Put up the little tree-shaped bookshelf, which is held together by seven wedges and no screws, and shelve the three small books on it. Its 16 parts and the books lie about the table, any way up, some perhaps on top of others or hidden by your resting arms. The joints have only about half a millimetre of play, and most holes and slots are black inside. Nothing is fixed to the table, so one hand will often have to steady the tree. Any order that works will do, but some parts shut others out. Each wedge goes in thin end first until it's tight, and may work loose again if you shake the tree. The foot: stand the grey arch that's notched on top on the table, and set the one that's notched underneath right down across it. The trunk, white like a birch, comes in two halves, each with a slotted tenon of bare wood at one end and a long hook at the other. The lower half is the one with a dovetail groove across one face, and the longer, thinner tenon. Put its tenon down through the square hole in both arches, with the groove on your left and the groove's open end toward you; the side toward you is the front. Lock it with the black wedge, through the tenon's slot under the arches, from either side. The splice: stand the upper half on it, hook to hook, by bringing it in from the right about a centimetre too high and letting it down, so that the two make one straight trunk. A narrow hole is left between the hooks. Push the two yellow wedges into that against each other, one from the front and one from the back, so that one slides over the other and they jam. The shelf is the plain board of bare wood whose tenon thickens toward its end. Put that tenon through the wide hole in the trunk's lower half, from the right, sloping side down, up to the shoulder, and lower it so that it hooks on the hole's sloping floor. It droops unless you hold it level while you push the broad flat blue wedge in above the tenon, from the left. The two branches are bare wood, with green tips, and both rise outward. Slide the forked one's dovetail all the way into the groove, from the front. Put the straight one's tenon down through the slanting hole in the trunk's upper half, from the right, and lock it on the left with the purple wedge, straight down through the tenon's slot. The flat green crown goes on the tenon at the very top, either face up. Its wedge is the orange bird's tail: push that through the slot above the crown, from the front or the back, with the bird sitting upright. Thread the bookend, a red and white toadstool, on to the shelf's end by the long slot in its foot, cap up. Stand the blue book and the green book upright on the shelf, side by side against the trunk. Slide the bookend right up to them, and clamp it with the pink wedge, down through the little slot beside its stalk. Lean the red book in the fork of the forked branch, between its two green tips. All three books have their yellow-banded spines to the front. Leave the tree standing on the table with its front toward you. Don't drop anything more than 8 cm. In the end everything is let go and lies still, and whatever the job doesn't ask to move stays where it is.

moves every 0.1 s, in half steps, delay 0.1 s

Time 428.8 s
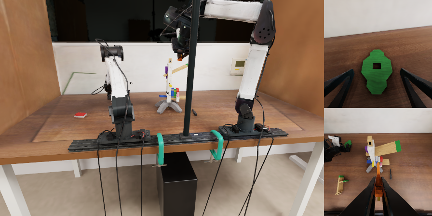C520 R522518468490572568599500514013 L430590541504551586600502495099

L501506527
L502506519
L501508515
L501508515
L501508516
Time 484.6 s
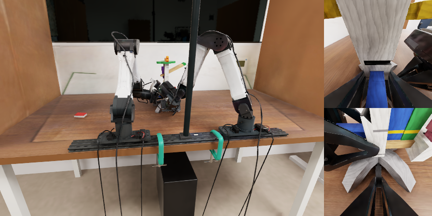C520 R509592485485557581598500518012 L509577498595523520520502402044

R482438551515512519500 L530524430457514481490
R481434553515514519500 L530526428455514479490
R482436551519514520500 L530526428452514483490
R484440552522514521500 L531526426452514485490
R484444550524512521500 L530526428454514487490
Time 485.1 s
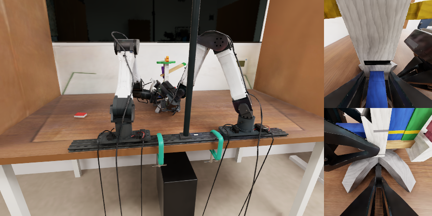C520 R509592485486558580598500517012 L509578498595524520520502402044

R487448548529514520500 L530528428453512489490
R491446547525514517500 L535526427456514485490
R493444547520514514500 L534526429457514481490
R492442549513514515500 L534526429457514481490
R490438551511514514500 L535526427455514479490
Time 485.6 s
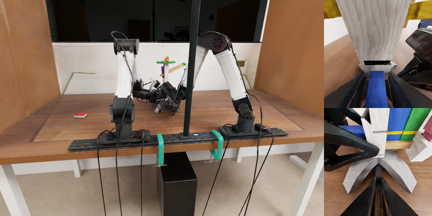C520 R508592485484555582598503518012 L508578498595525520520501402044

R493454537508510510500 L528518448468510486490
R497468528509506508500 L521512463478508490490
R497472526507506507500 L521512467481506492490
R499480518505504505500 L516508479489504494490
R499486514502502502500 L513506486493502497490
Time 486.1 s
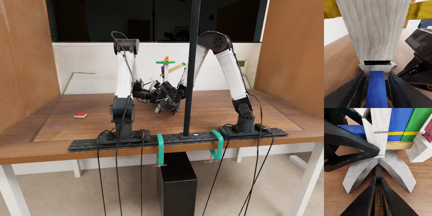C520 R508592485485556581598501518012 L508578497595524520521501402044

R500492508500502502500 L510504492496502499490
R501494506500500500500 L509502498498502500490
R501498504498500500500 L506502501502500502490
R501500504 L504502501
R500504500496498499500 L501502506506498503490
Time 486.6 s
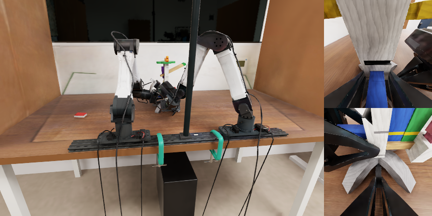C520 R508592485486557581598500518012 L509578497595524520520501402044

R500508498 L499498514509496504490
R501512494494496497500 L497498518511496506490
R501510494494496497500 L497498518509496506490
R501510496494496497500 L497498518511496506490
R501510496494496499500 L497498518511496506490
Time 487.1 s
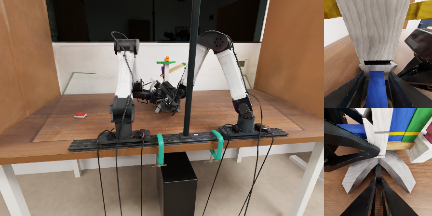C520 R509592485486557581598499518012 L509578497595523520520502402044

R499510496494496499500 L497498518511496506490
R499510496494496499500 L497498518509496506490
R499510496494496499500 L495498517509496506490
R499510496 L495498517509496506490
R499510496 L495498517509496506490
